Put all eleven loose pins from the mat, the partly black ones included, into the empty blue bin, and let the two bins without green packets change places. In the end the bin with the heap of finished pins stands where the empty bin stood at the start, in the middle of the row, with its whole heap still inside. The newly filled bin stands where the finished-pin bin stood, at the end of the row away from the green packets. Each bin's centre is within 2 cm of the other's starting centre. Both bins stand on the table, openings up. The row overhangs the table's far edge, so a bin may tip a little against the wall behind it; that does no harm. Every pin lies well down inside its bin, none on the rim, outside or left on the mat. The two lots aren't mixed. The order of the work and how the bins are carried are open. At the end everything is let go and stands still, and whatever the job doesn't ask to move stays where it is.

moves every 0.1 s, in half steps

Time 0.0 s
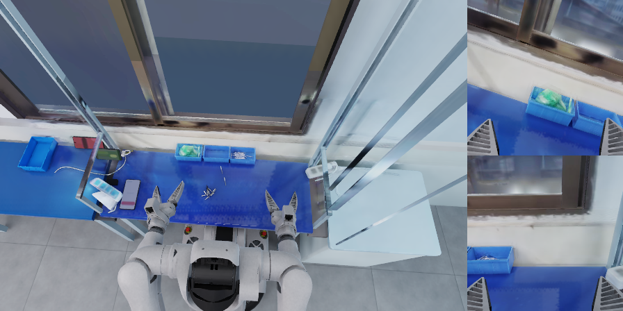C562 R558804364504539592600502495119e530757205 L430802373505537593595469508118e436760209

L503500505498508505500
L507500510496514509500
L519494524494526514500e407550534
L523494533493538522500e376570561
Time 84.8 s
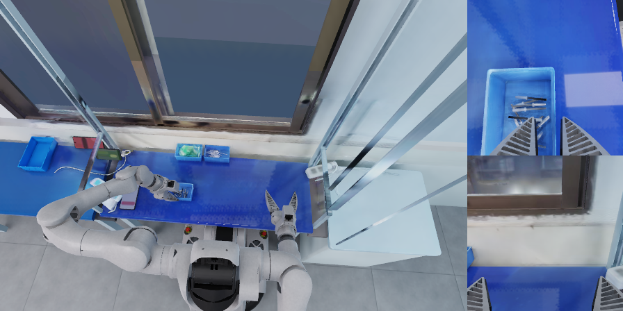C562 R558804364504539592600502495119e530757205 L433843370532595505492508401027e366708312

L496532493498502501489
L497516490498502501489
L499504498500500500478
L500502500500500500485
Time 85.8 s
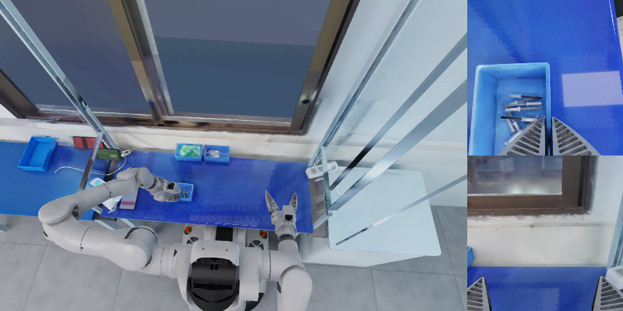C562 R558804364504539592600502495119e530757205 L433845367532595503491507401004e366708313

L498474492
L501478502
L500482518
L499494507
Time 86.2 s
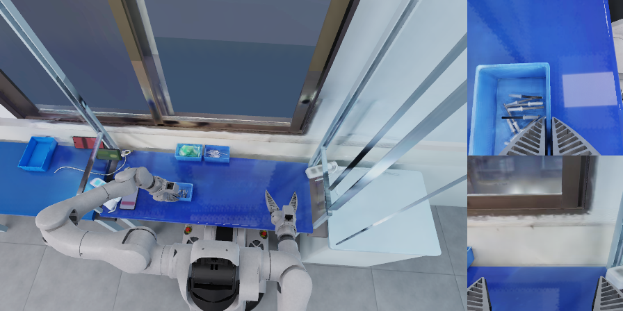C562 R558804364504539592600502495119e530757205 L433842367532594504491507401004e365709309

L498502501
L498502501
hold
hold
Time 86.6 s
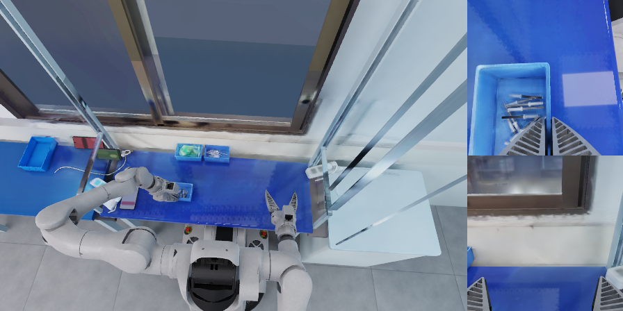C562 R558804364504539592600502495119e530757205 L433842367532595504491507401004e365708310

hold
L524492508
L547484517
L574486509496500502496
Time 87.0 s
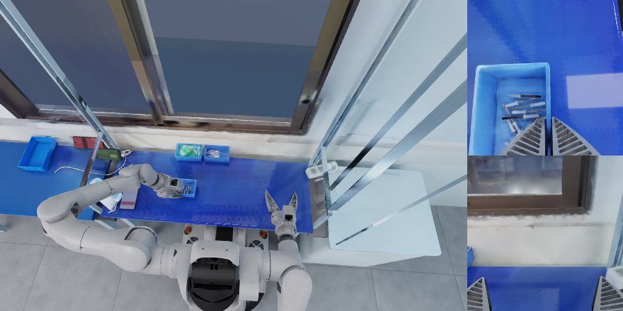C562 R558804364504539592600502495119e530757205 L440838372533594506492509401004e369704317

L591486512
L602498511
L606508511495500503496
L608516515
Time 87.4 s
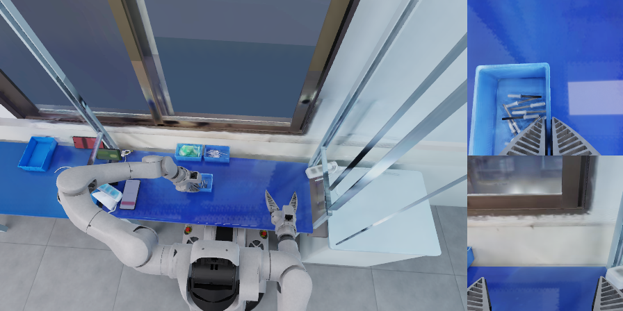C562 R558804364504539592600502495119e530757205 L462835378533594506494508401004e382697336

L607518517
L610516518499500503496e581526576
L612514522e581532567
L608520515495498503496
